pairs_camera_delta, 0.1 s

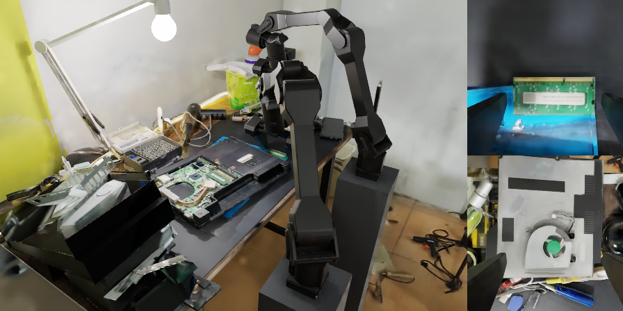R 169 -237 1295, 24 65 72, 81 28 -52, 79. L 133 -17 1144, 17 70 70, 80 32 -51, 77. Camera 594, 0 -86 -51

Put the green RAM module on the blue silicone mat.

R: position x=+0 y=+0 z=+0 rotation rx=-0.1 ry=+0.0 rz=+0.0 grip=+1 | L: position x=+0 y=-7 z=-5 rotation rx=+0.0 ry=+0.0 rz=+0.0 grip=+2
